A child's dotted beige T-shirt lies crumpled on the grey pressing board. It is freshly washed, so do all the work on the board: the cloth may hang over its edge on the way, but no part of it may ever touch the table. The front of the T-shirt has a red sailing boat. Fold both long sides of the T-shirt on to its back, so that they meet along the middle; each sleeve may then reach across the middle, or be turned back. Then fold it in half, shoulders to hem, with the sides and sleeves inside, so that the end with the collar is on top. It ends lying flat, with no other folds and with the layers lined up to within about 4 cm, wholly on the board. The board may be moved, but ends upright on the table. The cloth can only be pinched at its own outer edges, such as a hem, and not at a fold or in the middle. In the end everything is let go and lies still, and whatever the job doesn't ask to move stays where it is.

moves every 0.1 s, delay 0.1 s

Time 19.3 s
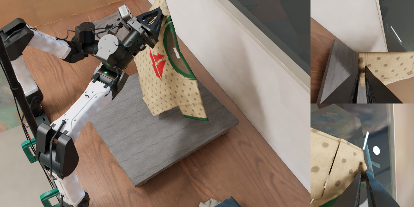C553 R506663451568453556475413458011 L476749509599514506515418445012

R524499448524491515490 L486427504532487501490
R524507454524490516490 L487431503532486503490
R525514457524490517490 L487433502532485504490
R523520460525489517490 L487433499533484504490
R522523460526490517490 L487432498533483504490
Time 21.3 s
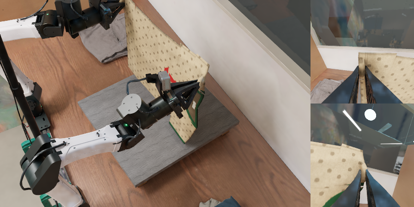C553 R529691412584460535525471408011 L472689496581502559559501419012

R501502501 L498498500
R501502500 L498498500
L499498500
L498498499
L499498499
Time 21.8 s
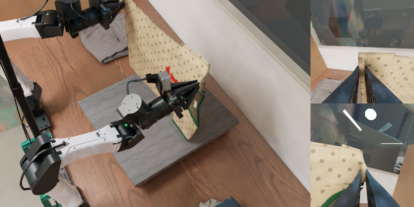C553 R529692412585460536525471408011 L472689496581502559559501419012

hold
hold
hold
hold
hold
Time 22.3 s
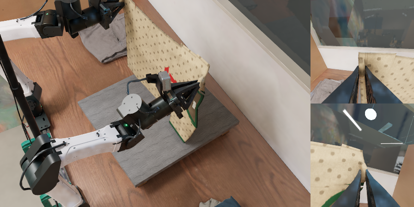C553 R529692412585460536525471408011 L472688496581502559559501419012

hold
hold
hold
hold
hold
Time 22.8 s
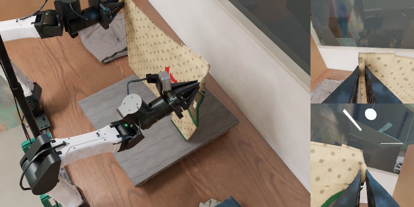C553 R529692412585460536525471408011 L472688496581502558558501419012

hold
hold
hold
hold
hold
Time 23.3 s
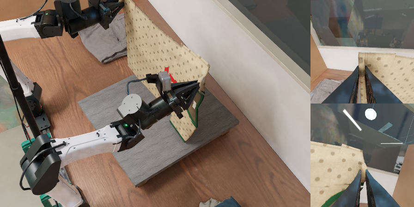C553 R529692412585460536525471408011 L472688496581502558558501419012

hold
hold
hold
hold
hold
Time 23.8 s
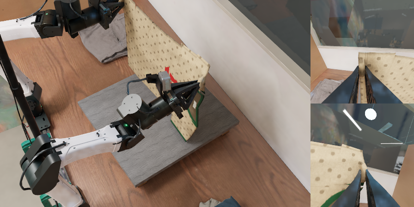C553 R529692412585460536525470408011 L472688496581502558558501419012

hold
hold
hold
hold
hold
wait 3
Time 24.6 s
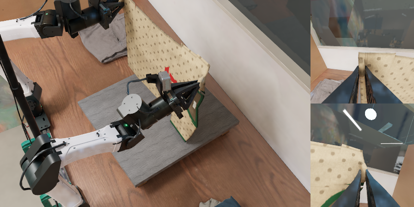C553 R529692412585460536525470408011 L472688496581502558558501419012

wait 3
R510506508 L511506509
R520512515 L522512517
R521512515 L523513514
R524512518 L529522517500501503490
R523501519502500497490 L532521520
R524498520502500496490 L532522522
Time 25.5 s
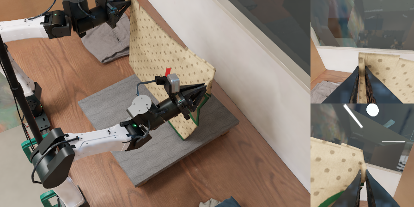C553 R537699417585463536526470408011 L479690501580499560560499420012

R526504522 L535526522500502504490
R527505524 L536524522500503503490
R524502523502500497490 L532519522
R524505523502500498490 L533520522
R525505522502500498490 L534521523
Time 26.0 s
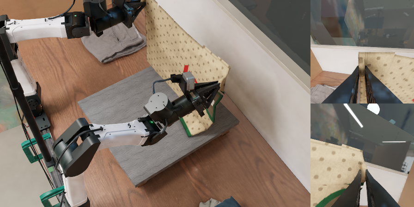C553 R548706424586463536525469409011 L491698510581502559559500419012

R523504521503500497490 L532521522
R523507522503500498490 L532525524
R524509523502500498490 L532525525
R521508522502500498490 L530523524
R505512510502500498490 L513527511
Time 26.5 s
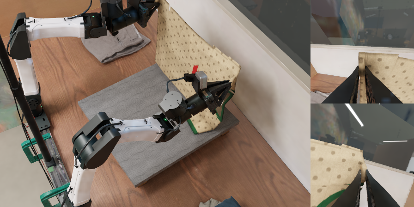C553 R559713431586463537526469409011 L503706518581501559559500419012

R488514498503500497490 L496529498
R475515488 L480529488
R469518484500500502490 L470529481499500504490
R468503482 L469517481
R464492480502500499490 L467513479498500502490
